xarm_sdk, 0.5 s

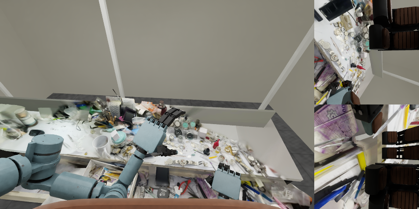R 361 -341 -8, 23 -31 -92, -55 74 -38, 17, tips -72 -79 102, -71 -104 107, -49 -117 107, -14 -81 61, 5 -92 53. L 395 -64 284, 25 -56 -79, 89 -18 41, 146, tips -81 47 121, -117 209 88, -92 222 83, -12 83 62, 8 92 53. Base. Camera 57 0 734, 78 1 -63, 1 -100 -1
right.set_servo_cartesian([361.2, -341.0, -8.4, -157.4, 0.1, -143.1])
right.set_gripper_position(103)
right.move_thumb(-72.2, -79.2, 102.2)
right.move_index(-70.9, -103.8, 106.9)
right.move_middle(-49.4, -116.8, 106.7)
right.move_ring(-14.1, -81.4, 61.5)
right.move_little(5.4, -91.8, 52.5)
left.set_servo_cartesian([395.4, -63.7, 284.2, 152.6, 27.1, 65.4])
left.set_gripper_position(845)
left.move_thumb(-80.6, 46.6, 120.7)
left.move_index(-117.3, 209.1, 87.9)
left.move_middle(-92.1, 221.9, 82.7)
left.move_ring(-12.1, 82.7, 61.7)
left.move_little(8.4, 91.7, 52.9)
base.move(0.0, 0.0, 0.0)

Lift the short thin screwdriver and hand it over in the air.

right.set_servo_cartesian([361.2, -341.4, -12.6, -157.3, 0.2, -143.1])
right.set_gripper_position(109)
right.move_thumb(-71.9, -79.7, 101.6)
right.move_middle(-49.1, -115.9, 106.2)
right.move_little(5.4, -91.8, 52.7)
left.set_servo_cartesian([395.4, -63.6, 283.1, 152.5, 27.2, 65.4])
left.set_gripper_position(848)
left.move_thumb(-80.8, 46.9, 120.7)
left.move_index(-117.5, 209.4, 87.6)
left.move_middle(-91.9, 221.7, 83.0)
left.move_ring(-12.1, 82.5, 61.1)
left.move_little(8.3, 91.6, 52.7)
base.move(-0.1, 0.1, 0.0)
